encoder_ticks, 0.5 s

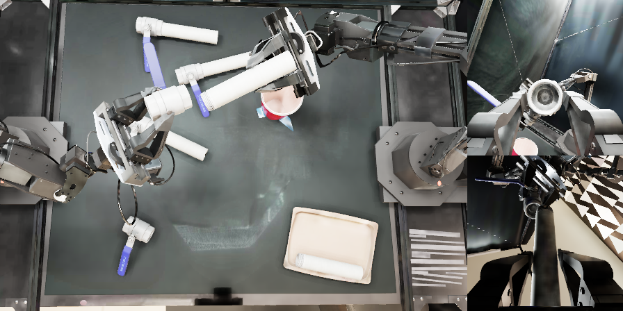R joints -39 10 29 -67 -95 -154, 90 -48 335, -59 71 39, -81 -46 -37, 32. L joints -22 -13 54 -52 -78 -161, 39 96 346, 54 -78 33, -83 -43 35, 43. Camera -116 6 863, 15 -3 -99, 0 -100 4
1602,2160,2373,1284,970,295,32,1798,1904,2662,1456,1161,218,43

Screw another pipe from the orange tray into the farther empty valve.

1603,2165,2366,1307,971,290,0,1805,1917,2655,1468,1163,209,0
